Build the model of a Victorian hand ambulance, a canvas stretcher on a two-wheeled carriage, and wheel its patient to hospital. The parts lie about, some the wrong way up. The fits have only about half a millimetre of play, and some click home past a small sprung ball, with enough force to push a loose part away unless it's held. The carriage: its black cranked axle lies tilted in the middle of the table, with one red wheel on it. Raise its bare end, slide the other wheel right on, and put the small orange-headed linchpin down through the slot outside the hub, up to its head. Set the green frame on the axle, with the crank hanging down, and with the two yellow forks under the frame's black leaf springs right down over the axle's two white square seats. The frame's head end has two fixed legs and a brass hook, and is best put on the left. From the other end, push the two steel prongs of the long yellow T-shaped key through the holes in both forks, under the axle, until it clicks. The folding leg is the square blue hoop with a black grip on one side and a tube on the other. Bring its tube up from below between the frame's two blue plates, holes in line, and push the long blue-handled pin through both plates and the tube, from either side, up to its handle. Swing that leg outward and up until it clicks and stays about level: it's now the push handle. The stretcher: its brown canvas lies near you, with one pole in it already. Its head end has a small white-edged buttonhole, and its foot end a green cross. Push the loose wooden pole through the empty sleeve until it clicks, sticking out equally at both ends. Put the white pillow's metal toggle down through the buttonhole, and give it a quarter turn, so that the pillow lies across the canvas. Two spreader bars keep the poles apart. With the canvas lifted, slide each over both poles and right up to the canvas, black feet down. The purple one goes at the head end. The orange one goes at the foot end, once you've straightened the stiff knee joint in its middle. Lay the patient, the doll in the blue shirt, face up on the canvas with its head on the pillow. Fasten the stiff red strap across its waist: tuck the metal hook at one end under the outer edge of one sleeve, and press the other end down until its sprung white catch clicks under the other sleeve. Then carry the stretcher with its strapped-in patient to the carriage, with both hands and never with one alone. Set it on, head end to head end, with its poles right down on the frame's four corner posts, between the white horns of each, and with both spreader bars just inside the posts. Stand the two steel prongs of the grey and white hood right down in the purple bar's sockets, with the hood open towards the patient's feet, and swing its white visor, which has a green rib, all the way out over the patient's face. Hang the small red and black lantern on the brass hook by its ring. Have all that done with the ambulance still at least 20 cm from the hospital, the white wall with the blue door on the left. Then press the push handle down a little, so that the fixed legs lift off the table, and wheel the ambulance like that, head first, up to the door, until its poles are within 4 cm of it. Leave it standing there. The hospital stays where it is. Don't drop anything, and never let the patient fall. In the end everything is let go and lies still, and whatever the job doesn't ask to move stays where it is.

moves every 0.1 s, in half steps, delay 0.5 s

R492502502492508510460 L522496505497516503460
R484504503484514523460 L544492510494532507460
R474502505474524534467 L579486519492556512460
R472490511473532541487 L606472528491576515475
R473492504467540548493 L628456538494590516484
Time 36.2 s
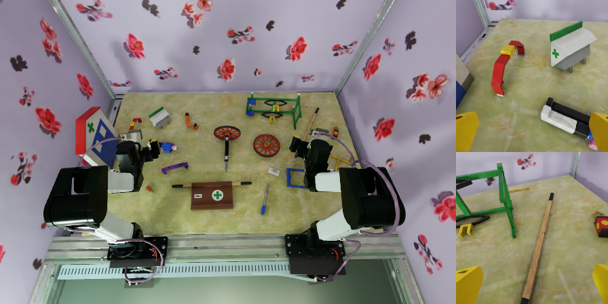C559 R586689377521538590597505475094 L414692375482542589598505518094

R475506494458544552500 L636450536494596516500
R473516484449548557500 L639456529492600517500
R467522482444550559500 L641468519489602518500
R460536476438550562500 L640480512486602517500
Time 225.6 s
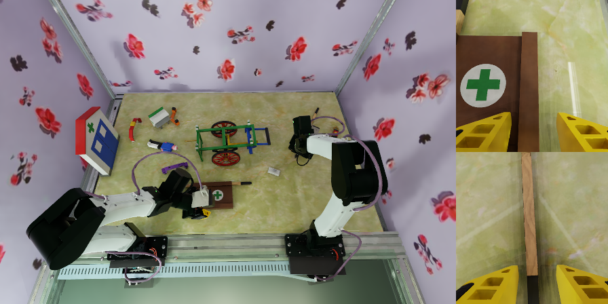C559 R583708377527586543586499449032 L487707311570571502504499400038

R494516501495494503500 L502504504
R495510498
R497504499
hold
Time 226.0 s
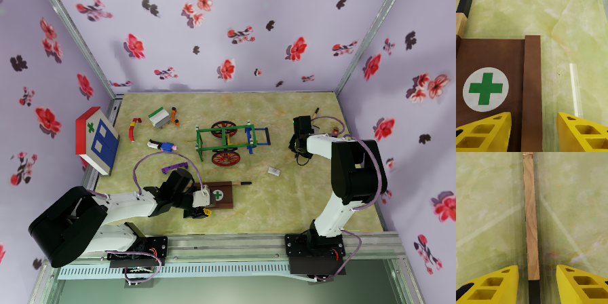C559 R583708378526586545586500449032 L487707312571571503505500400038

hold
hold
R500500500500500500468 L500498500500500500462
R500500500500500500468 L500498500500500500462
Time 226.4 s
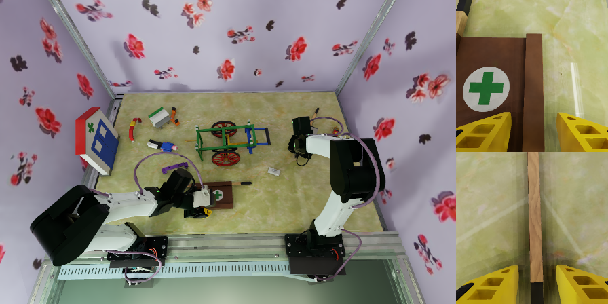C559 R582710378525587544587500451032 L487708312570571504505501400038

R500500500500500500487 L499500498500500500483
R499500498500500500491 L499500498500500500484
R499500498500500500491 L499500498500500500484
R500500500500500500491
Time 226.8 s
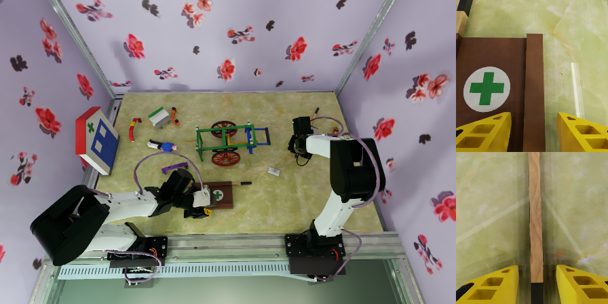C559 R582710378524587544588500452011 L487708312570571504505501400017

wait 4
R499472498 L483486501
R499446498 L466472503
R499404498 L432474505
R499366498 L408482510
R500324500 L397494501497510499490
R502306495 L401500486496516500490
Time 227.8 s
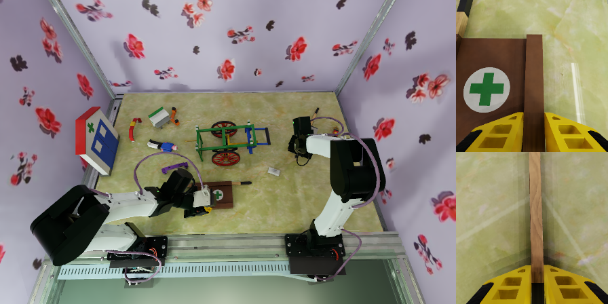C559 R582710378524587544588500452009 L487708312570571504505501400017

R491324460499476498491 L410494477498522496490
R477350427494452496491 L419484482500522491490
R466394397489428496491 L428482487501522493490
R458420394491414495491 L439484486500522491490
